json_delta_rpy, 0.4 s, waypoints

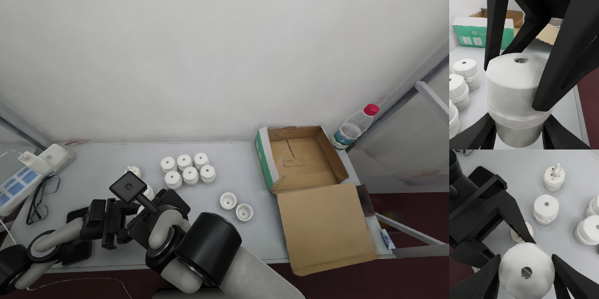R 402 59 159, 35 60 -72, 80 -59 -9, 46. L 400 67 113, 17 -96 -21, -98 -18 1, 39. Camera 299 -96 579, 53 -5 -84, -4 -100 3

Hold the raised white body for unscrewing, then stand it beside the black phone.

{"right": {"position": {"x": 0.0, "y": 0.2, "z": 0.6}, "rotation": {"roll": 0.5, "pitch": -1.1, "yaw": 8.5}, "grip": 0.01}, "left": {"grip": 0.00}}
